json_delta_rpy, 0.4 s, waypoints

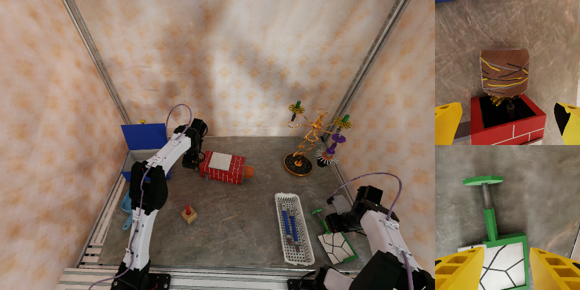R 211 -422 83, 28 -10 -95, 17 -97 15, 45. L 504 174 120, 37 12 -92, 93 -15 35, 92. Camera -86 24 823, 69 3 -72, 4 -100 -1

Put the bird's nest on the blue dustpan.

{"right": {"position": {"x": -0.4, "y": 0.2, "z": -0.5}, "rotation": {"roll": 0.0, "pitch": 0.1, "yaw": 0.0}}, "left": {"position": {"x": 0.6, "y": 2.9, "z": -5.6}, "rotation": {"roll": 2.2, "pitch": 0.4, "yaw": 0.6}}}
